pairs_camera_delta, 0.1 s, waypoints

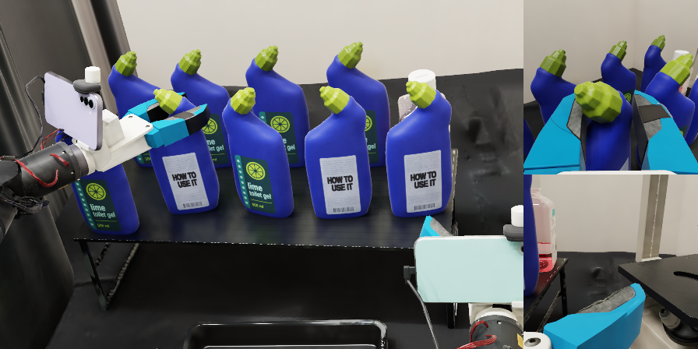R 300 61 969, 25 -59 77, 96 5 -28, 141. L -105 -104 1122, 75 -40 53, 66 36 -66, 50. Camera 883, -16 -81 -57

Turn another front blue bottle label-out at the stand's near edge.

R: position x=+0 y=+0 z=+0 grip=+1 | L: position x=-6 y=-16 z=-12 rotation rx=+0.5 ry=-0.2 rz=+0.5 grip=-42
